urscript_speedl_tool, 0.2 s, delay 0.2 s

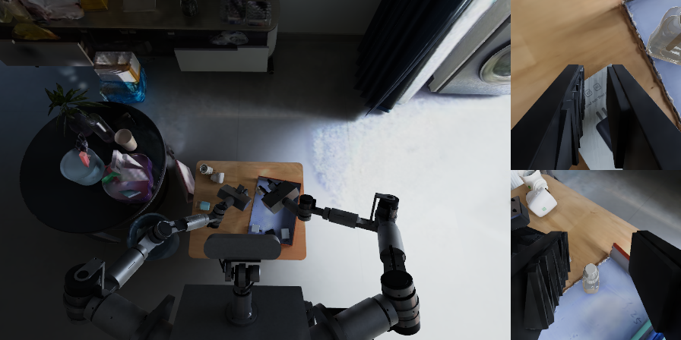R 69 1354 429, -47 63 62, 78 -3 62, 40. L -43 1481 442, 29 81 51, 86 1 -51, 14. Camera 1529, 1 94 35, 100 -1 0

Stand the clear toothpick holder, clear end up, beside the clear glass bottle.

speedl(in_tool([0.000, 0.000, 0.000, 0.00, 0.00, 0.00]), a=5) # right
rq_move(120) # right
speedl(in_tool([-0.009, 0.003, 0.016, -0.03, 0.00, -0.03]), a=5) # left
rq_move(205) # left
